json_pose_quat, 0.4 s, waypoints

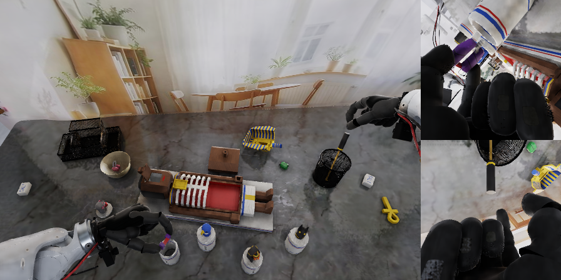R 595 -414 200, 8 71 -70, -83 44 35, 32, tips -17 -130 216, -3 -163 201, -6 -114 116, 1 -118 100, 4 -112 83. L 307 100 113, -54 -82 -19, 84 -54 -5, 29, tips -16 149 195, -7 178 188, -14 134 98, -5 130 90, 3 129 80. Camera 93 -19 711, 66 1 -75, -1 -100 -2
{"right": {"position": [0.595, -0.414, 0.200], "rotation": [0.214, -0.420, 0.821, 0.321], "gripper": 0.032, "thumb": [-0.017, -0.130, 0.216], "index": [-0.003, -0.163, 0.201], "middle": [-0.006, -0.114, 0.116], "ring": [0.001, -0.118, 0.100], "little": [0.004, -0.112, 0.083]}, "left": {"position": [0.307, 0.100, 0.113], "rotation": [0.288, 0.670, 0.383, -0.567], "gripper": 0.029, "thumb": [-0.016, 0.149, 0.195], "index": [-0.007, 0.178, 0.188], "middle": [-0.014, 0.134, 0.098], "ring": [-0.005, 0.130, 0.090], "little": [0.003, 0.129, 0.080]}}

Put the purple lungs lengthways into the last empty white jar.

{"right": {"rotation": [0.213, -0.425, 0.820, 0.318], "gripper": 0.034, "thumb": [-0.017, -0.131, 0.216]}, "left": {"position": [0.306, 0.101, 0.091], "rotation": [0.286, 0.669, 0.385, -0.568], "gripper": 0.000}}
